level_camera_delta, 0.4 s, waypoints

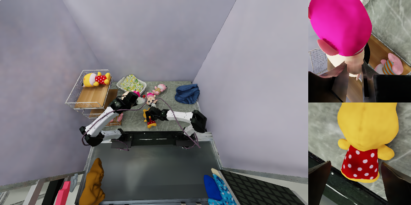R -20 867 343, -45 80 41, 86 27 43, 86. L -199 659 415, 2 69 73, 30 69 -66, 21. Camera 971, 1 86 52, 100 -1 0

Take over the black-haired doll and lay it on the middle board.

R502519484491508486500 L474471515522486531479
